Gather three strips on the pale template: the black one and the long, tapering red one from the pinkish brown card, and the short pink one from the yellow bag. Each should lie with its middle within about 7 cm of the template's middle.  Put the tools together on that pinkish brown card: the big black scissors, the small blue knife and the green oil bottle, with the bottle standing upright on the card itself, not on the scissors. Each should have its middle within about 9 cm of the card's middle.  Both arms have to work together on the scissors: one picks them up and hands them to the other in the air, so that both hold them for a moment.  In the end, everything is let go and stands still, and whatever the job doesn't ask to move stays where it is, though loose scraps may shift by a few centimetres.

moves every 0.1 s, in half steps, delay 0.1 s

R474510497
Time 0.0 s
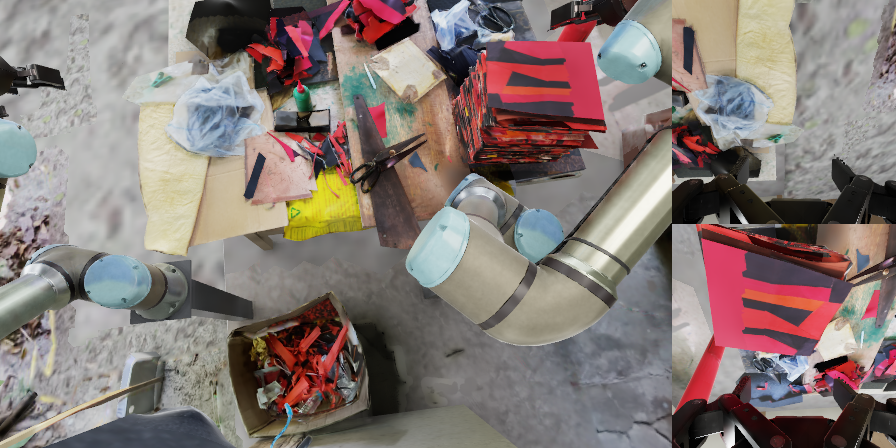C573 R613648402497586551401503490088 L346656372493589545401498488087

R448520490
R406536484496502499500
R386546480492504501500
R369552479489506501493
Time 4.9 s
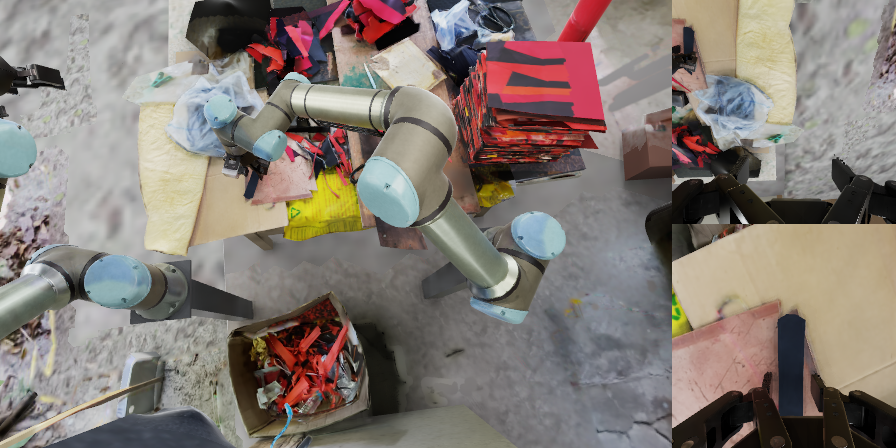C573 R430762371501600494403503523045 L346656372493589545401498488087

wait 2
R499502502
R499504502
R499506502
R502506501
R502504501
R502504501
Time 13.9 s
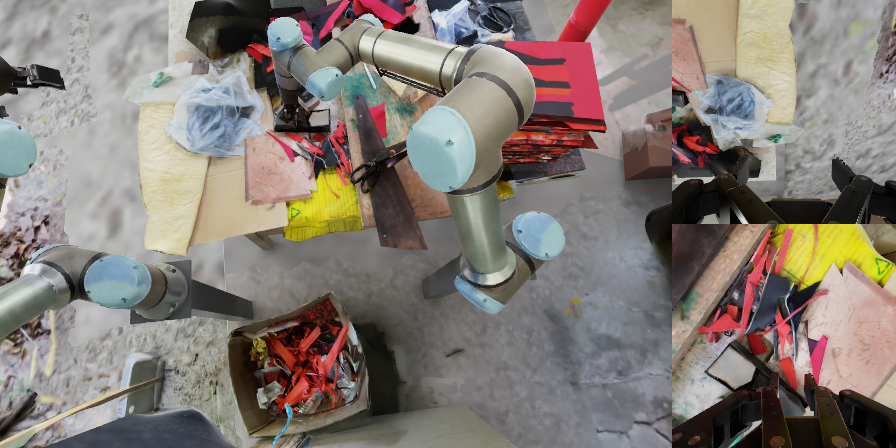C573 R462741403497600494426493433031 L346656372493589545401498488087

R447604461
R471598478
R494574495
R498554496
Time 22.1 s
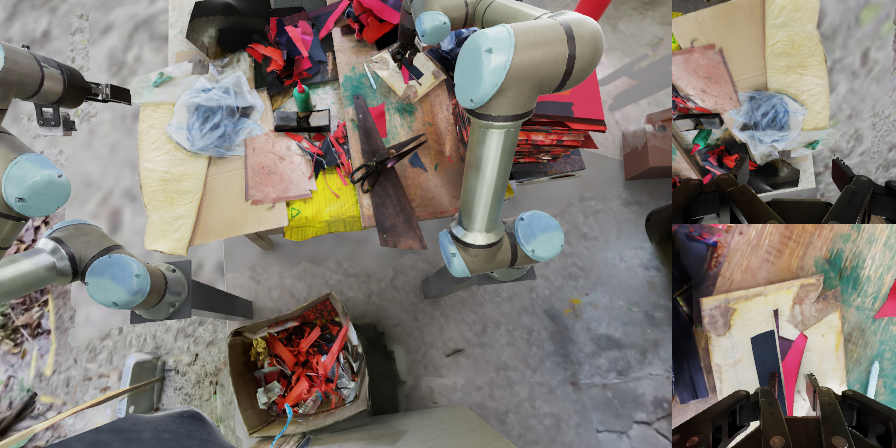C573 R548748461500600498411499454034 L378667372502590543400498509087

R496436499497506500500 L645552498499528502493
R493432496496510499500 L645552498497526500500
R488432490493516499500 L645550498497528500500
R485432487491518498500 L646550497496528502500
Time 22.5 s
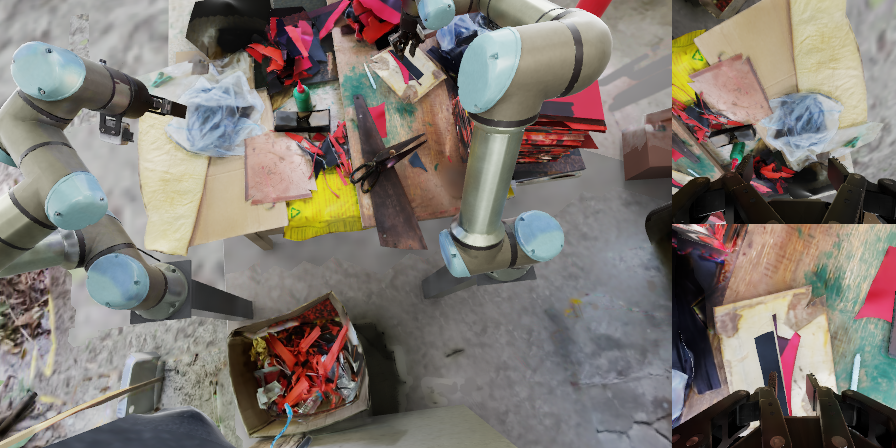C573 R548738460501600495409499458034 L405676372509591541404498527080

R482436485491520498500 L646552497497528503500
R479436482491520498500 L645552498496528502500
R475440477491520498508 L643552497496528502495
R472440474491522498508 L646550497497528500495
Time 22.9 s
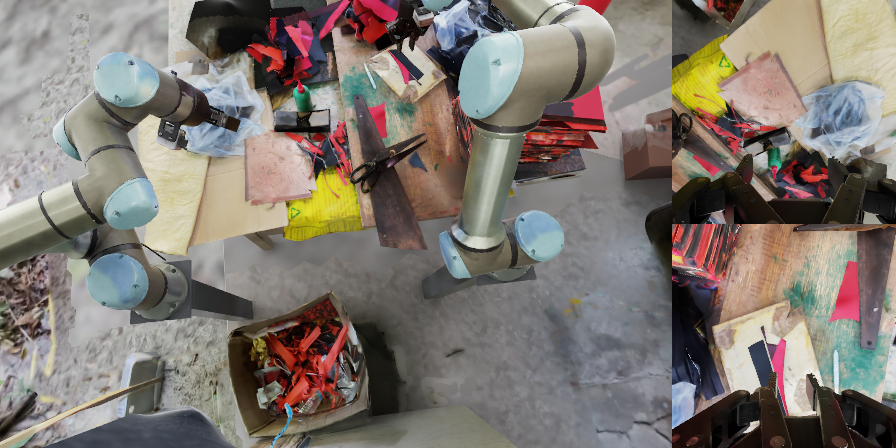C573 R545727457501599489405498470035 L432685371515592537410497543080

R469444472491520498514 L646550497497528500494
R468446470491520498506 L646550497497528500500
R464450468491518498512 L645550498496528502500
R463452464491520498506 L646550497497528500500
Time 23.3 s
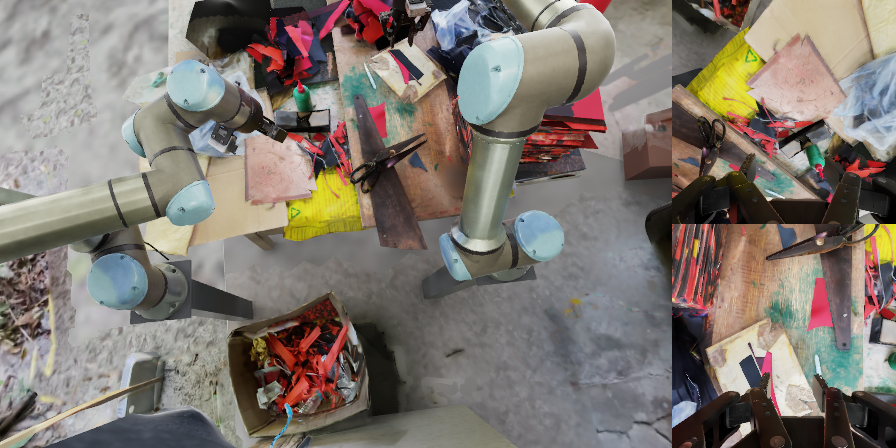C573 R540718452501598483402498482048 L458695371521593532419498559074

R461456462493518499512 L645550498497526500500
R461458462494518498505 L645552498497526500500
R464462468494516498509 L641560500497526503495
R468466470494514498500 L639568502496528502495
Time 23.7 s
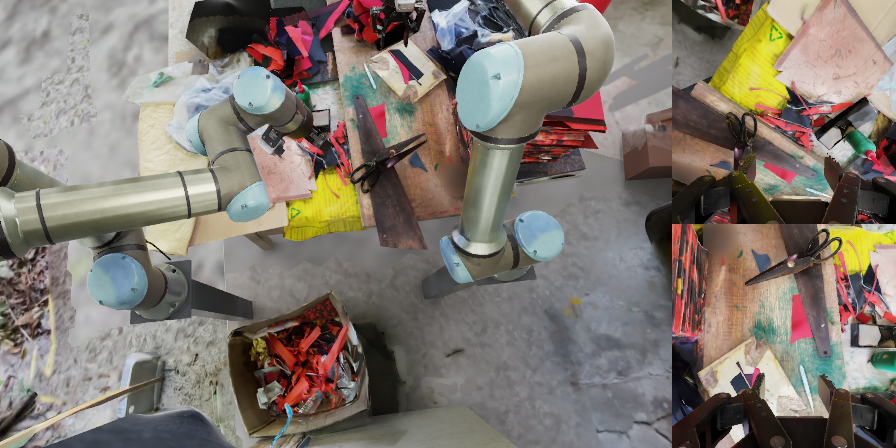C573 R533711445500597478400499494060 L485704370525593526430499572074

R474472475494512501507 L632580504497528500494
R476476475496510499500 L627586507497530500500
R481478482497508500500 L610602511499520502500
R485482487498506499500 L599612515499510502500
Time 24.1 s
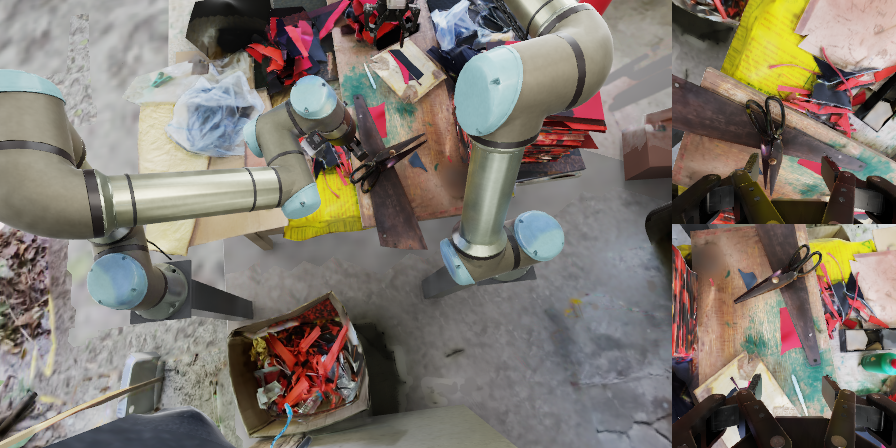C573 R529706441499597474400500502067 L509719371528594520444500583068

R492488494 L574616517
R495492496 L557610519
R498496499 L531584516
R498496499 L520560514
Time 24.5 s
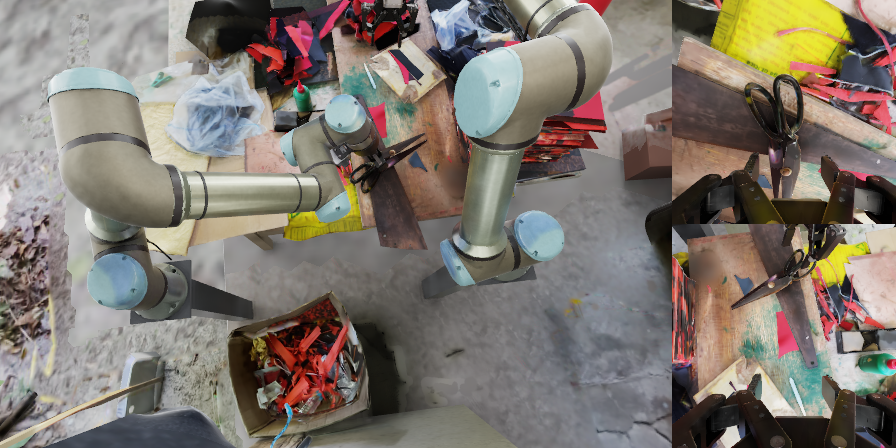C573 R528705440499596473400500504067 L522739374528594518446500584068

R498496499 L508528506
R498496499 L505512504
hold
hold
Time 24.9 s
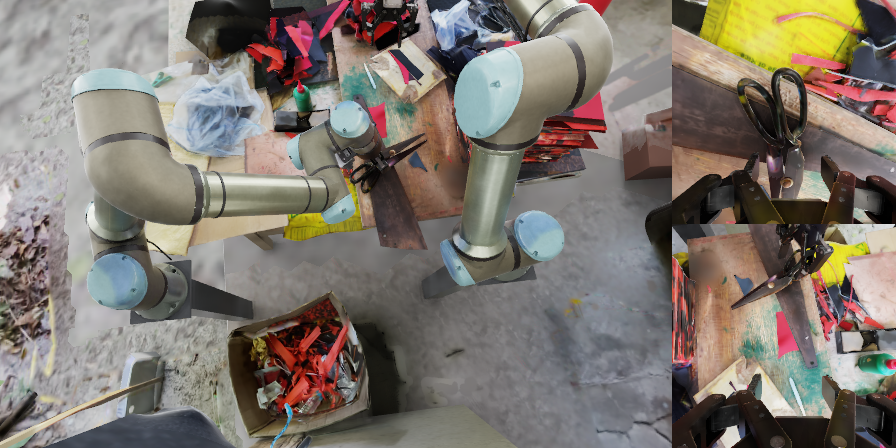C573 R528705440499596474400500504067 L524744375528594518446500584068

hold
L507520504
L512538507
L516544508
L514538509
L510526506
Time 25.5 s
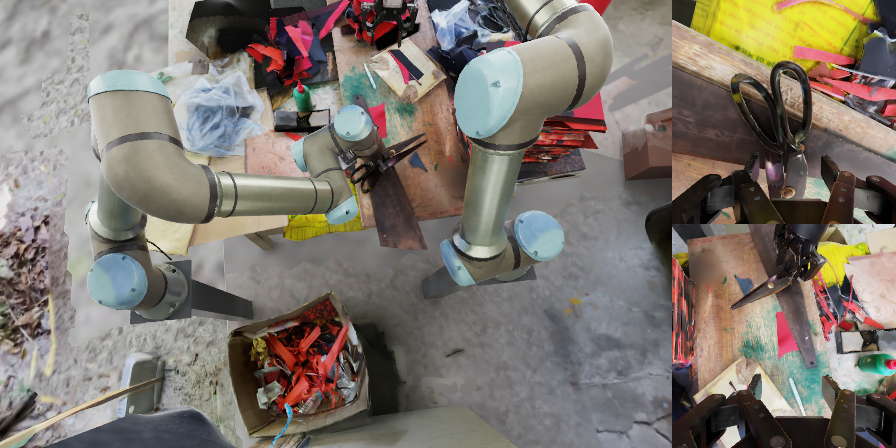C573 R528705440499596474400500504067 L526750376528594518446500584068

L507522504
L504510501
L502504501
L500500500500502500460
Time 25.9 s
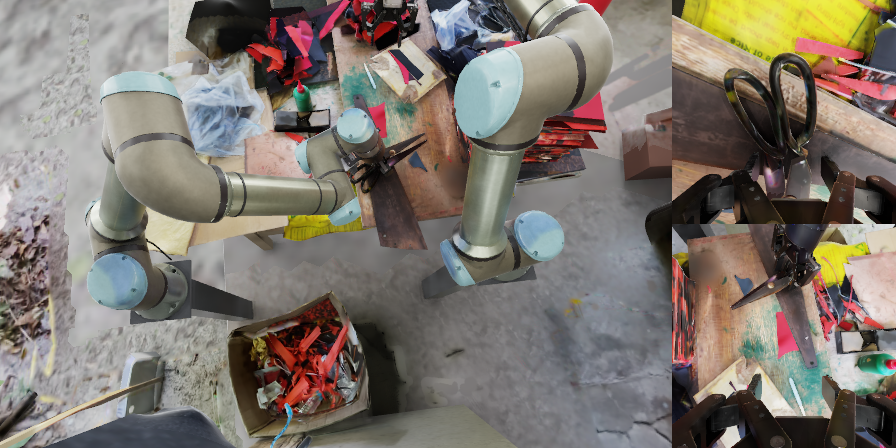C573 R528705440499596474400500504067 L527754377528594518446500584068

L500500500500502500460
L500500500500500500460
L500500500500500500460
L500500500500500500460
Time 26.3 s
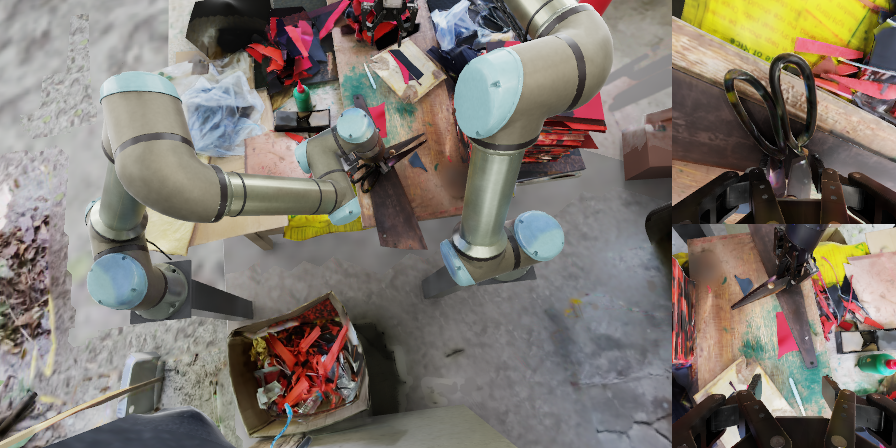C573 R528705440499596474400500504067 L527754377529594518447500584045

L500500500500500500460
L500500500500500500460
hold
hold
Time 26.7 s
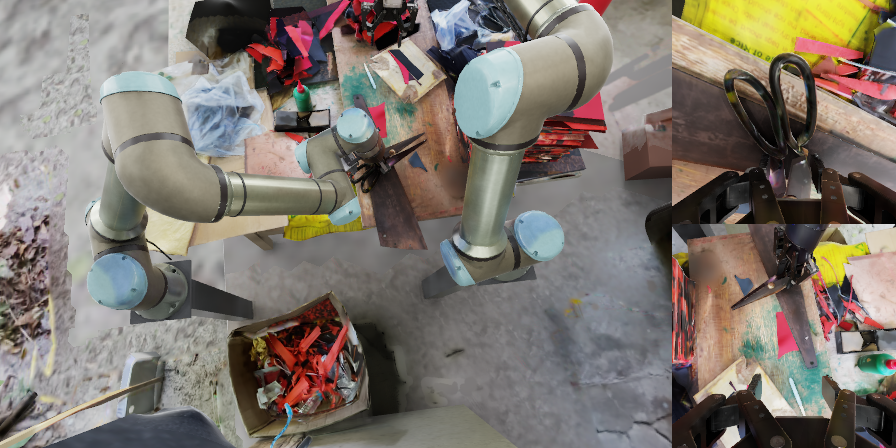C573 R528705440499596474400500504067 L527754377529594518447500585045

hold
R488496490499504502500 L500480500
R475492479499508502500 L500460500
R458488463497514500500 L499420502500494497490
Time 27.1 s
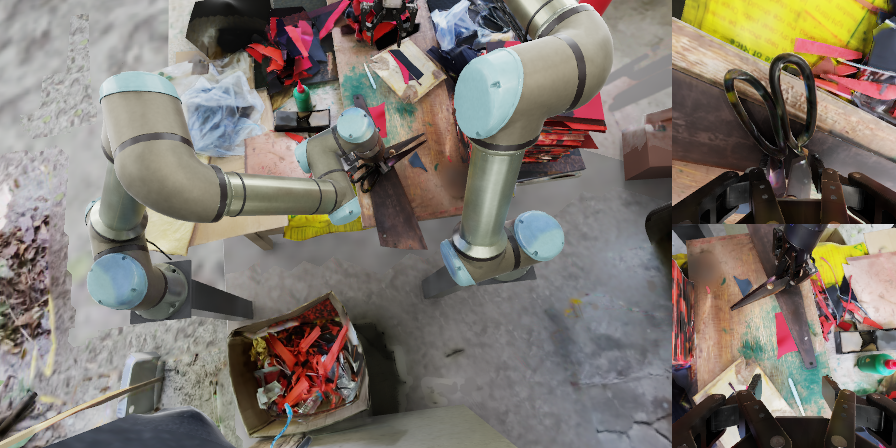C573 R526704439498596473400500505067 L527752377528594518447500585045

R449486452497518500500 L499396502500488497490
R437482442494524501500 L482382506501478498490
R430480437496526502500 L468384507500470500490
R427480434494524501500 L437402513500464500490
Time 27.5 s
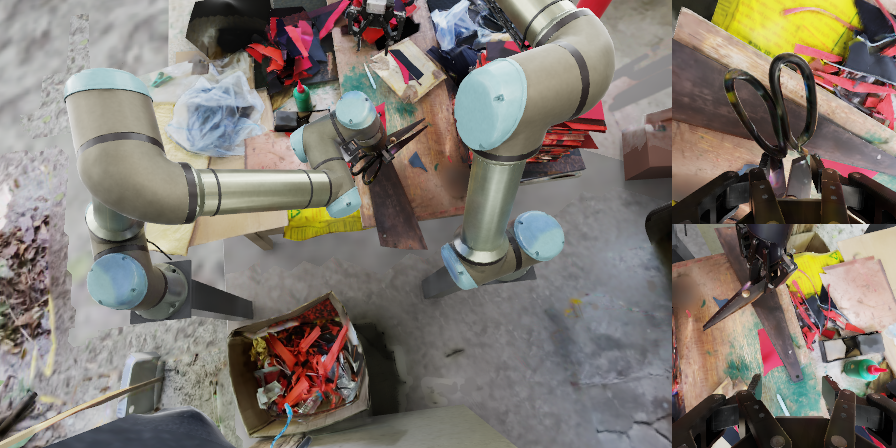C573 R516701430494596472402499518067 L525735378527594521439500579045

R429480433496522502500 L419418516500464500490
R429488433494524501500 L397448521500466500490
R429492433496526502500 L390464523500468500490
R430510434494528501500 L381486523500470500490
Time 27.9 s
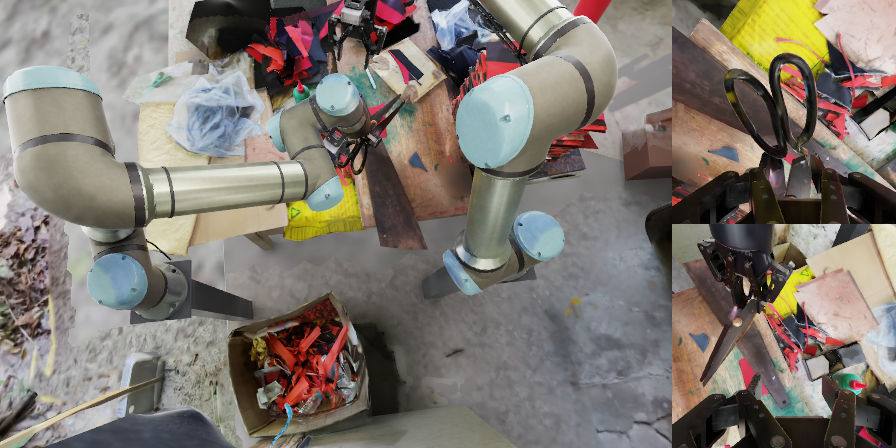C573 R503698418489595470405500532067 L510721381522594526423500564045

R435520435495528503500 L383492525501472498490
R451538446496518502500 L397498521501476498490
R465546458499506502500 L412496518501478498490
R482544475 L439496511500486500490
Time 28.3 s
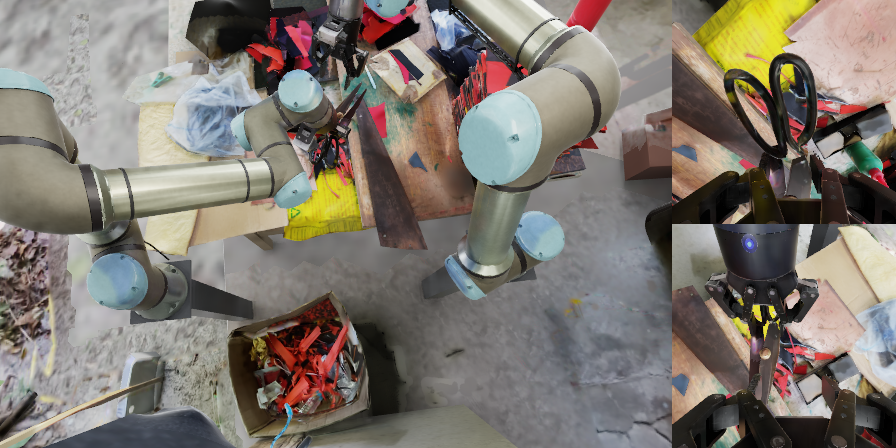C573 R492702407484594470411499546067 L490720385517594530413500550045

R488538483 L454498508500490500490
R495530491 L479500503
R494530492 L490500502
R498520496
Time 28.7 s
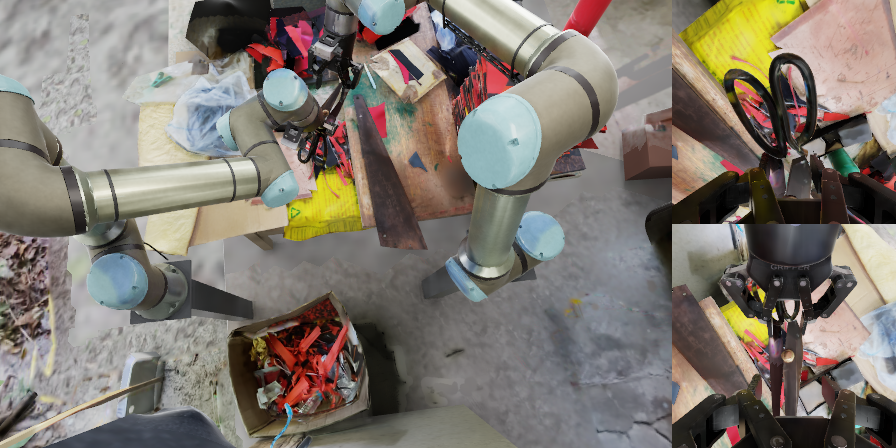C573 R490708404484594470411499545067 L483720386515594531410500544045

R498512499
R500504500
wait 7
R499518494
R496536489500502497500
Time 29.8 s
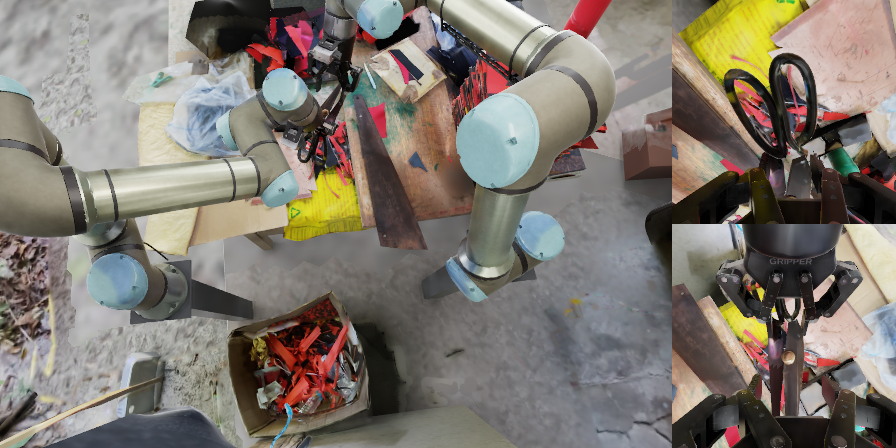C573 R490710403484594470411500545067 L482720386515594531410500544045

R494548485
R493546486
R496534489
R496526492
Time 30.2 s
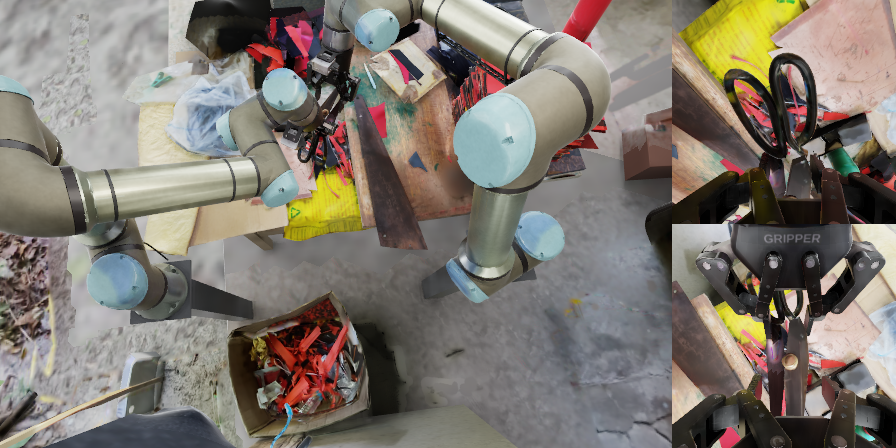C573 R489717401485594470411501546067 L482720386515594531410500544045

R497512495
R498506496
R500502497500500500460
R501502498500500500460
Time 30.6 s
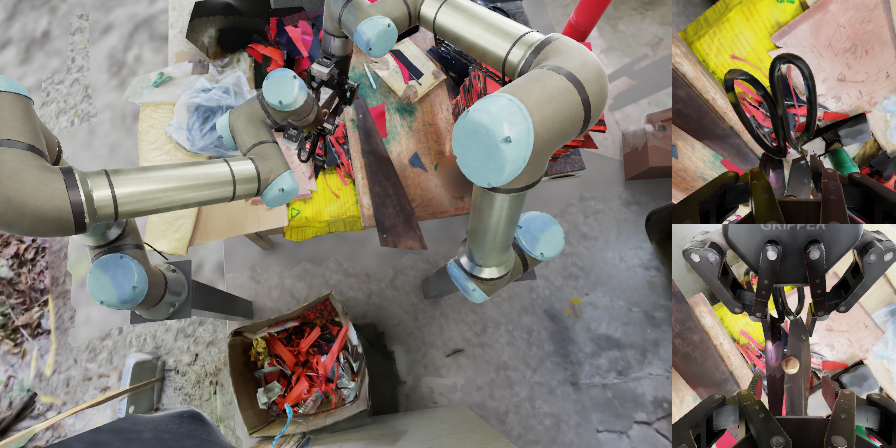C573 R489720400485594470411501546066 L482720386515594531410500544045

R500502500500500500460
R500500500500500500460
R501500498500500500465
R501500498500500500465
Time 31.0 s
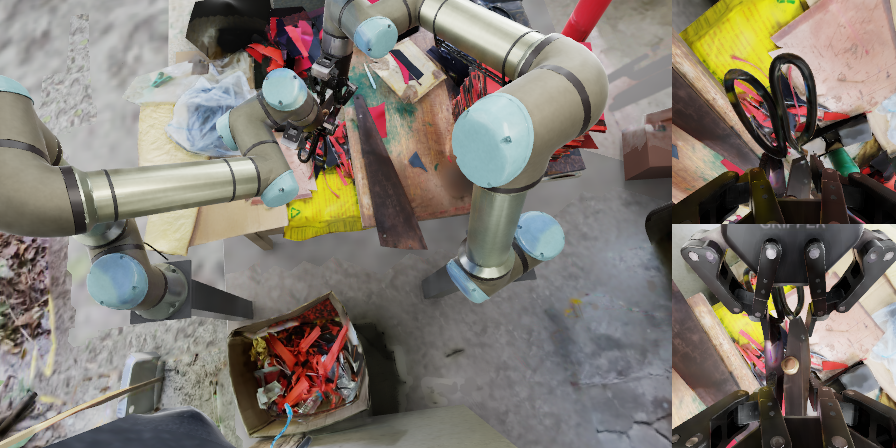C573 R488720400485594470411500546035 L482720386515594531410500544045

R501500498500500500465
hold
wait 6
L500500500500500500526
L500498500500500500526
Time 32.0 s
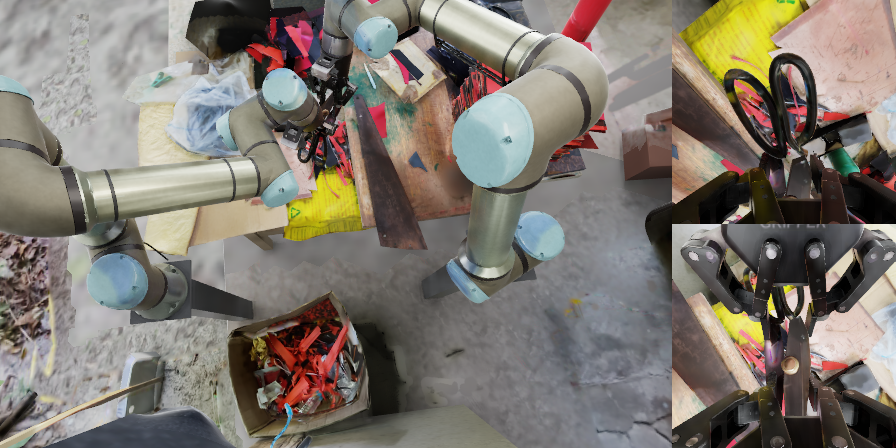C573 R488720400485594470411500546035 L482720386515594531410500544045

L500498500500500500526
L498500499500500500522
L495472491500500500510
L491442480
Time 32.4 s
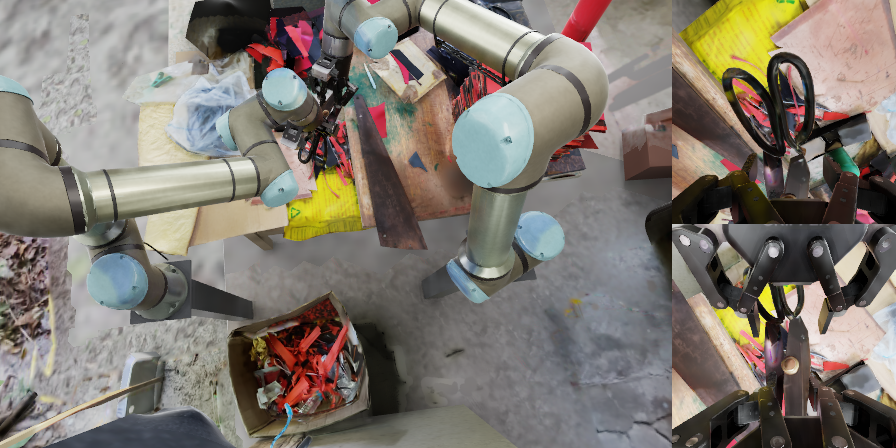C573 R489720400485594469411501546035 L482720386515594531410500544071

L479402466500498500500
L469386459
R477504494 L438390456500494500500
R453508484 L417404456501490498500
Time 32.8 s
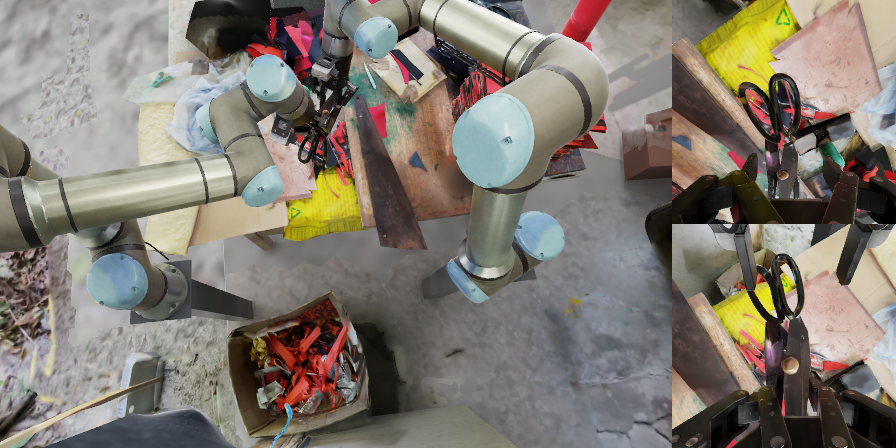C573 R488720400485594470411501546035 L477703380515594531410500543071

R415514471498490499490 L386438462501488498500
R394518461496482499490 L375460466501490498500
R378520456493472499490 L364480470502492501500
R378522456492472501490 L363480471502492501500
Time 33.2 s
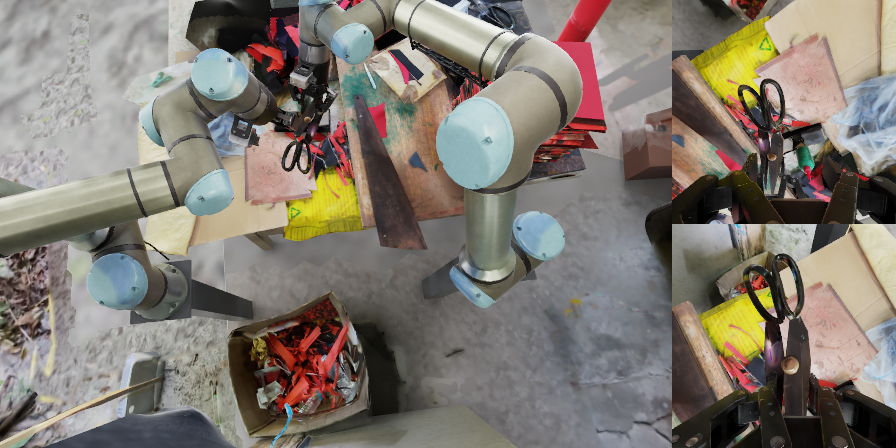C573 R473722395487594467408501540035 L457691374513594533407500537071

R380530457492468501490 L361482473500492500500
R383540457492468501490 L361482473500492500500
R393562460493468499490 L361484470500492500500
R403580463493470499490 L364484470502492501500
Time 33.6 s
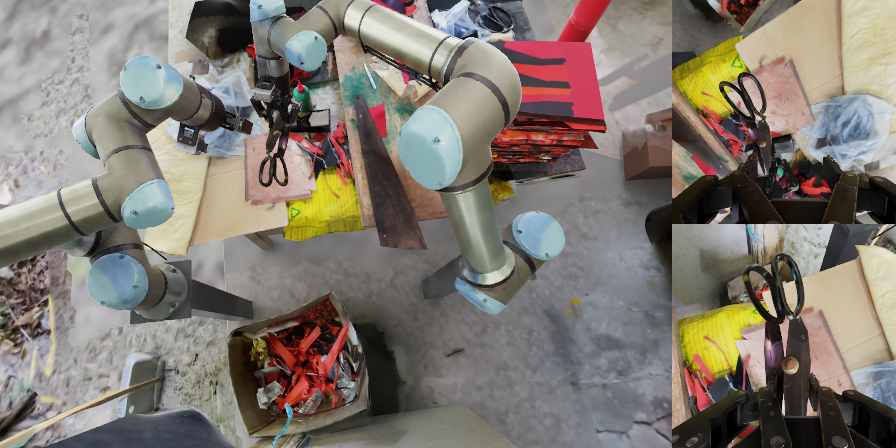C573 R451727387494592461402502521035 L431688369511593534405500532071

R425604471496482499490 L363484471501492498500
R441616477497492500490 L363484471501492498500
R467620486 L361484470500490500500
R484616492 L363484471500490500500
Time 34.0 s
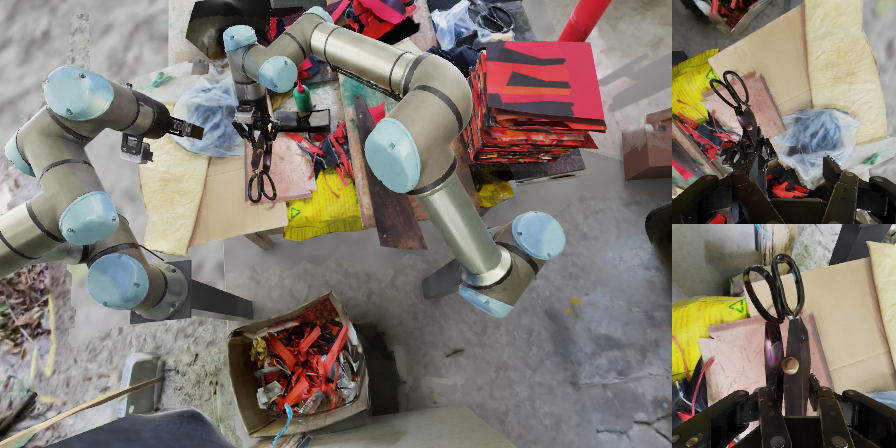C573 R438745382498591459401502510035 L406685363510593535404500527071

R495586496 L368484474500492500500
R497560497 L374486473500494500500
R500536497 L401488478500494500500
R501530498 L426492483
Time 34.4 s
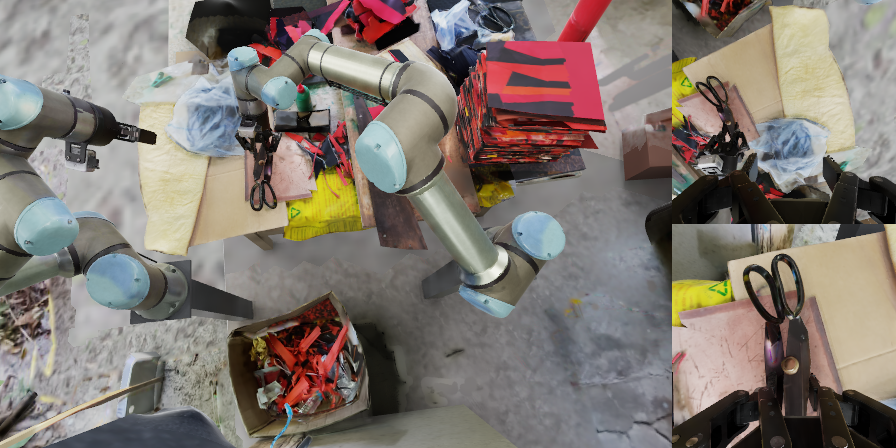C573 R437759382498591459401502510035 L382681358508593536402500522071

R501518498 L465498492
R500510497 L485500496
R501506498
R501506498
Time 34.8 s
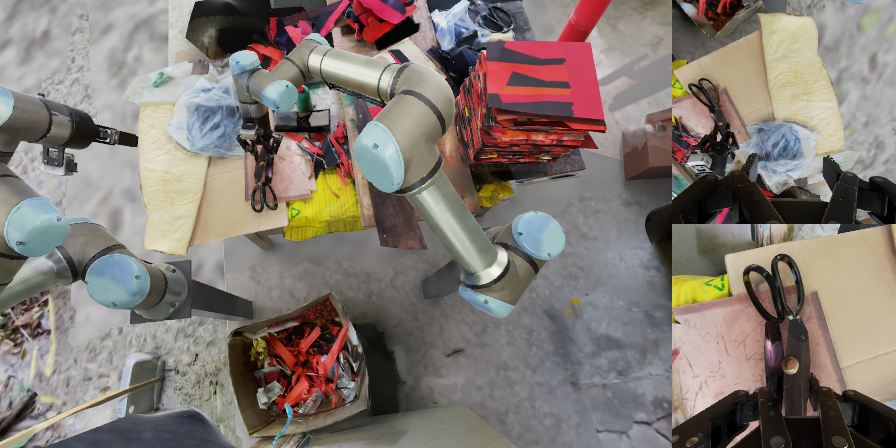C573 R437762382498591458401503510035 L375681357508593536402500521071

R501504498
R498504499
hold
hold
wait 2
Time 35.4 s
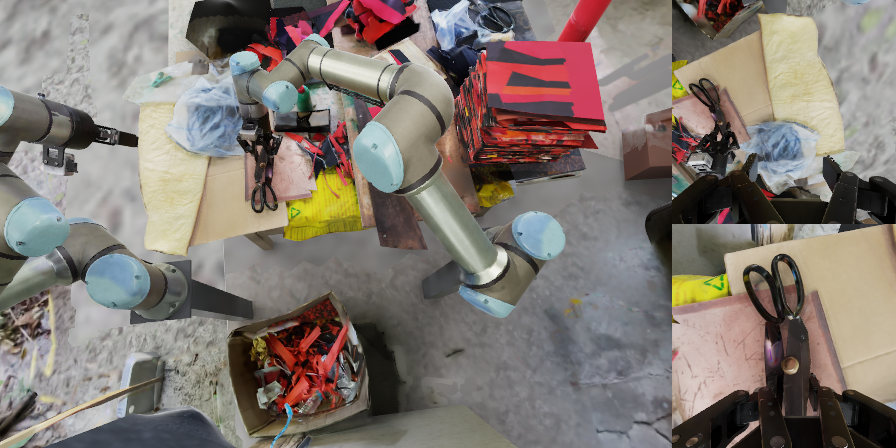C573 R437762382498591458401503510035 L375681357508593536402500521071

R501500498500500500520
R500498500500500500520
R500498500500500500520
R499496502500500500513
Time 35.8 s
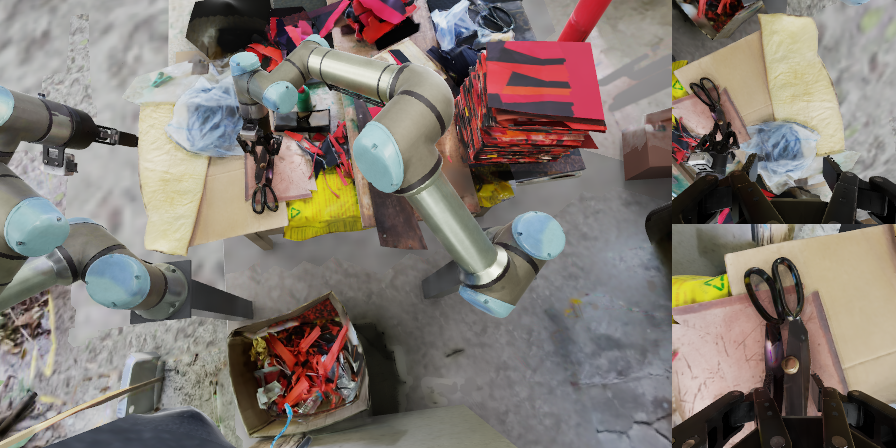C573 R437762382498591458401503510049 L375681357508593536402500521071

R503468500
R503438500500498500500
R529398493514482502500
R554382488527466502500
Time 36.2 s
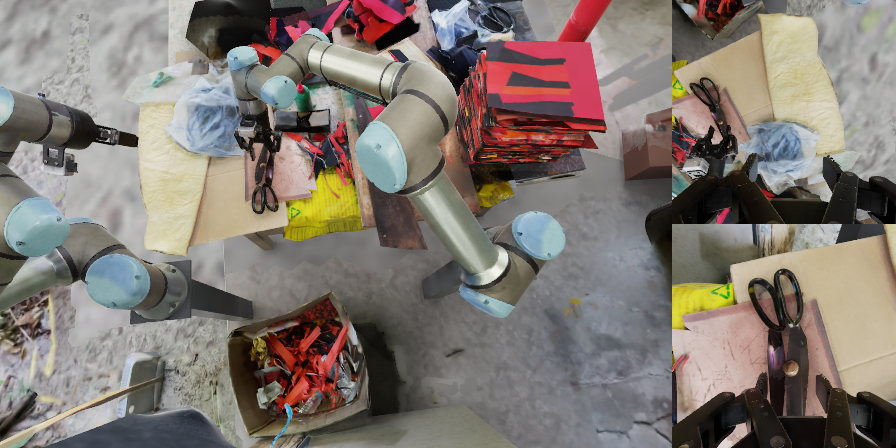C573 R437756381499591459400503509055 L375681357508593536402500521071

R600400474534458500488
R623430468531460500488
R644468461528464500481
R647484458527466502493
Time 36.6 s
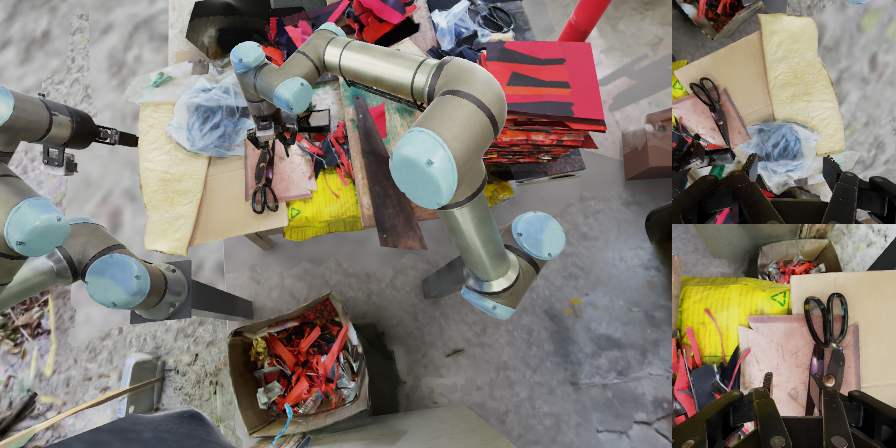C573 R456740377507597477401503485043 L375681357508593536402500521071

R648504460524470502486
R650510461524470502493
R638540469523470501486
R627568473523472501493
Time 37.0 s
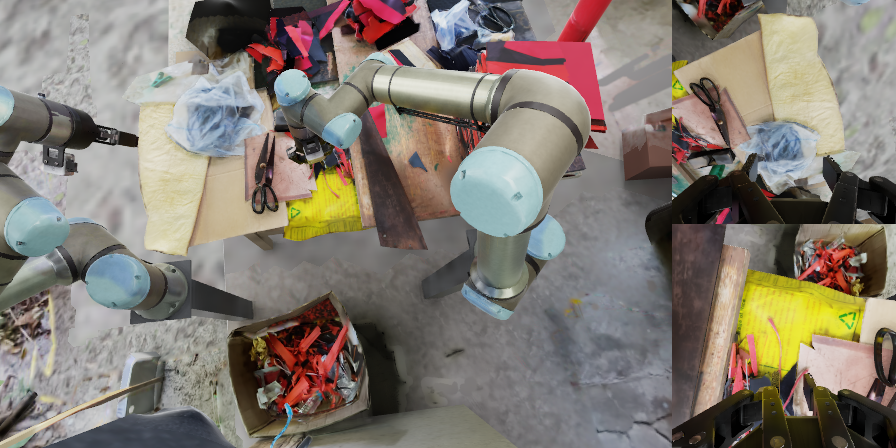C573 R483741369508600495406506466028 L375681357508593536402500521071

R584590484513482500493
R549590494506494499500
R516572503
R512554502
